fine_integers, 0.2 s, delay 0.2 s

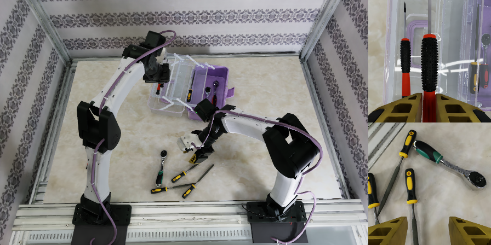R 192 -4 79, -33 61 -72, 89 46 -2, 37. L 470 90 184, 38 -20 -90, -13 -98 17, 10. Camera -170 2 965, 49 1 -87, -1 -100 -2
19172,-404,7947,-12714,-20756,-4919,3721,46970,9035,18412,28876,-1422,5963,954

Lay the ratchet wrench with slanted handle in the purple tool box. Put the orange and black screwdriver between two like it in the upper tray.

16500,-453,6444,-11381,-21228,-4506,3772,47159,9037,18406,28825,-1390,6098,0
